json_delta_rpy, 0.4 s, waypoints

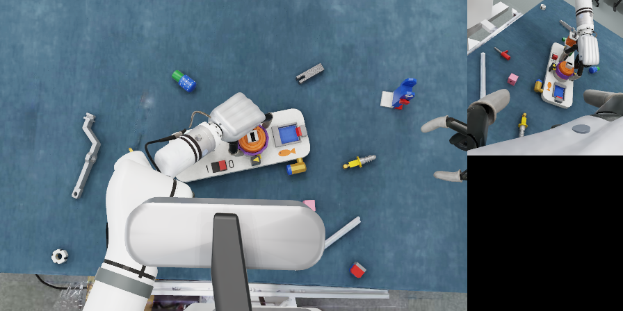R 337 -305 289, -15 86 -49, 85 36 38, 77, tips -4 77 141, -13 143 153, -14 79 81, -30 80 71, -46 83 61. L 400 4 66, -33 -39 -86, 75 -66 1, 70, tips 3 76 138, 18 140 150, 18 80 82, 34 81 71, 54 79 71. Camera 199 41 1120, 15 0 -99, 1 -100 0

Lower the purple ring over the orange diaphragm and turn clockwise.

{"right": {"position": {"x": 0.0, "y": 0.1, "z": -0.1}, "rotation": {"roll": 0.0, "pitch": 0.1, "yaw": 0.0}, "grip": 0.83, "thumb": {"thumb_x": 0.1, "thumb_y": 0.7, "thumb_z": -0.4}, "index": {"index_x": -0.1, "index_y": -0.4, "index_z": 0.0}, "little": {"little_x": -0.1, "little_y": 0.0, "little_z": 0.1}}, "left": {"position": {"x": 0.2, "y": 0.3, "z": -1.1}, "rotation": {"roll": 0.2, "pitch": -0.1, "yaw": -10.7}, "grip": 0.27, "thumb": {"thumb_x": 0.0, "thumb_y": -0.2, "thumb_z": 0.2}, "index": {"index_x": 0.1, "index_y": -0.3, "index_z": 0.0}}}
